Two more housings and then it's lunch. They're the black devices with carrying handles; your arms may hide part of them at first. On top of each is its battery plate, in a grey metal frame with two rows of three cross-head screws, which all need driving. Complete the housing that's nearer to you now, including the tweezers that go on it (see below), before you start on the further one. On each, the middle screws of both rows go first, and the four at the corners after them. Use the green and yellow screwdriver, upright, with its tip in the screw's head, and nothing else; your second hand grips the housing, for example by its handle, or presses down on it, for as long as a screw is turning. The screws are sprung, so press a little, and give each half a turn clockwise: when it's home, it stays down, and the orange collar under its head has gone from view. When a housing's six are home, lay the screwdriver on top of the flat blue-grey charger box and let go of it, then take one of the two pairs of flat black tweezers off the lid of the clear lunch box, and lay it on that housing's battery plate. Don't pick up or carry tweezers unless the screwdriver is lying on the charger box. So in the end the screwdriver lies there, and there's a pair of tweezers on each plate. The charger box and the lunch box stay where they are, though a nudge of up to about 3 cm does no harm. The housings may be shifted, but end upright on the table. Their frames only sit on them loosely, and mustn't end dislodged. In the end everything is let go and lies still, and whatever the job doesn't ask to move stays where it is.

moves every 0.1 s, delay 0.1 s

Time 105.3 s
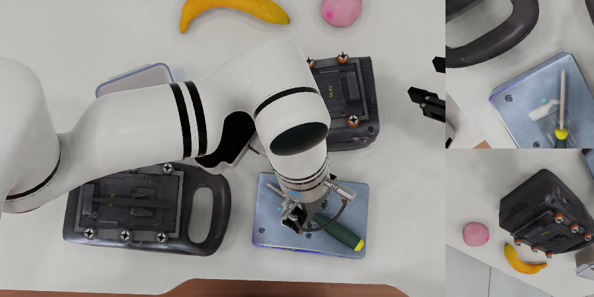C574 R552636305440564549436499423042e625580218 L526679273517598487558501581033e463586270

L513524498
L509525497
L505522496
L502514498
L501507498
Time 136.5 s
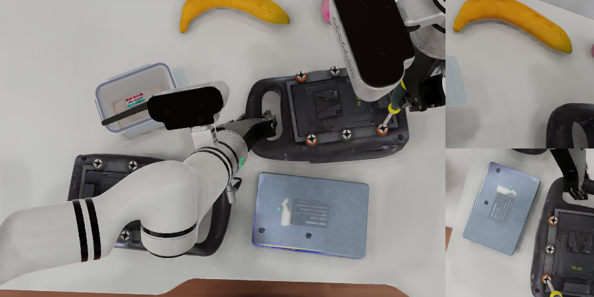C574 R547643303503600499471502596019e578582271 L505691313527577557594466501034e436608254

R501505500e508493501
R501506500e508491501
R502504501
R501505501500505500490
R501507500500510500490
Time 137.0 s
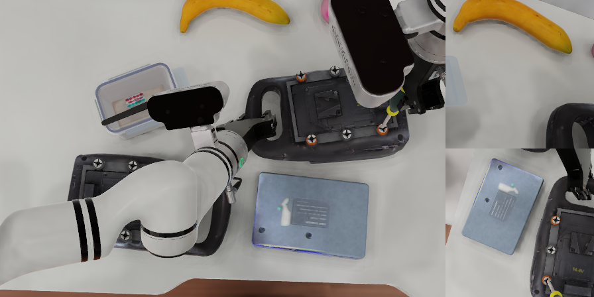C574 R548645303503600499473502596019e580581271 L505691313527577557594466501034e436608254

R500505500501531500490
R500502500502550500490e502504498
R500502500503553500490e503504498
R501502500503552500490
R501502500503552501490
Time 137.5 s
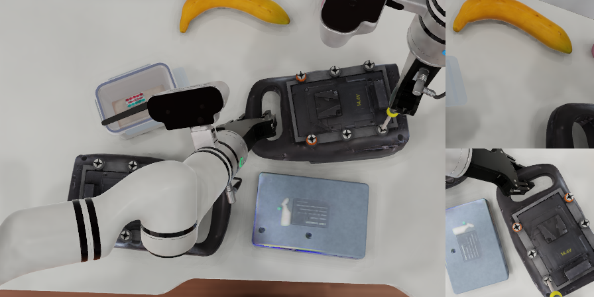C574 R548646304503600500555498584019e580584270 L505691313527577557594466501034e436608254

R501502499503553500490
R500502499502553500490
R500502499502553500490e497504499
R500502499502553500490e499503499
R500502499502552500490
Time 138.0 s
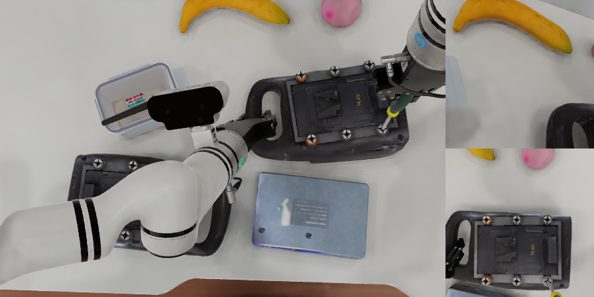C574 R548646304504600503600496494019e577588269 L505691313527577557594466501034e436608254

R500502499503552500490
R500502499503553500490
R500502499502553501490
R499502499502553501490e494503499
R498502499502553500490e494502500
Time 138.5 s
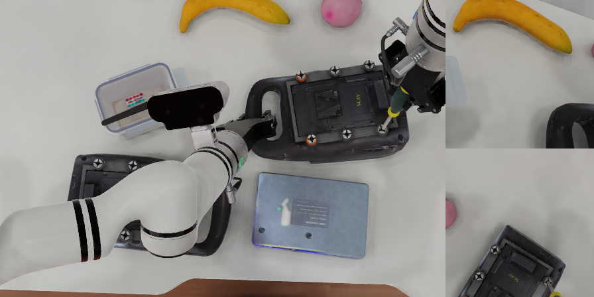C574 R548646304506600503545500411019e572591268 L505691313527577557594466501034e436608254

R499502499502552500490
R498493499502530500490
R498484499500505500490
R498476500e505480509
R499473501e511473511
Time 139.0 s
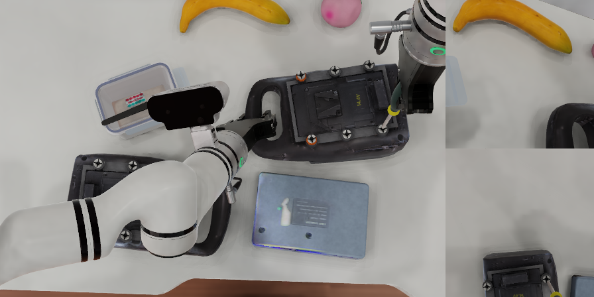C574 R547641303507600501501501400019e570588269 L505691313527577557594466501034e436608254

R501482502500476500490
R501494502499453500490
R501499501498448500490
R501499501497447500490e519484502
R501499501497448500490e519482502
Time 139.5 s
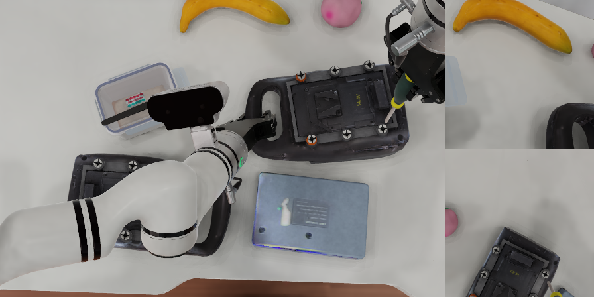C574 R547637303506600502572497431019e577580272 L505691313527577557594466501034e436608254

R502498502498448500490
R501499501498447500490
R501499500498448500490
R501499500497448500490
R501499501497448500490e508485500
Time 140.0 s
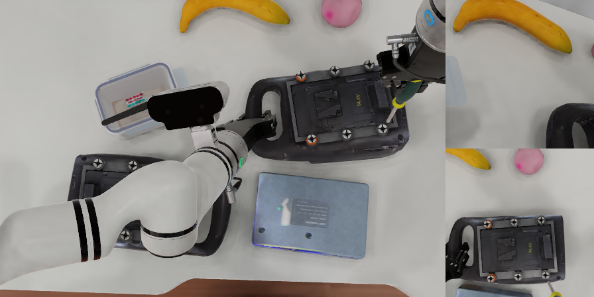C574 R547637303503600502596496528019e582574272 L505691313527577557594466501034e436608254

R500499501498448500490e507485501
R501498501498448500490
R501499501497448500490
R500499501497448500490
R500499500499472500490
